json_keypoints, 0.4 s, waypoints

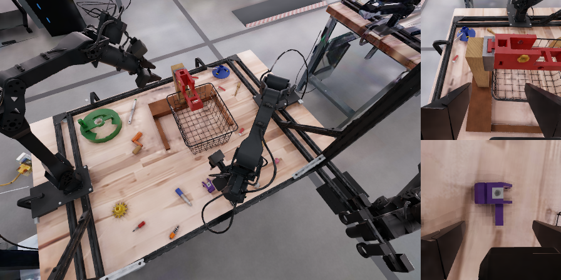R -237 -46 44, 30 31 -90, 92 16 36, 78. L 159 16 264, -2 -73 -68, -100 2 0, 61. Camera -445 102 774, 44 -23 -87, -46 -89 1
{"right": {"points": [-273.2, -83.5, 152.2, -282.2, -54.0, 26.3, -192.2, -38.3, 61.7]}, "left": {"points": [160.6, 103.8, 345.7, 118.2, 17.1, 263.7, 199.4, 15.6, 263.5]}}

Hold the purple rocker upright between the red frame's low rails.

{"right": {"points": [-264.9, -73.9, 127.7, -249.7, -41.4, 10.6, -205.2, -33.1, 28.8]}, "left": {"points": [160.6, 103.8, 345.7, 117.5, 17.0, 263.9, 199.8, 15.4, 263.6]}}
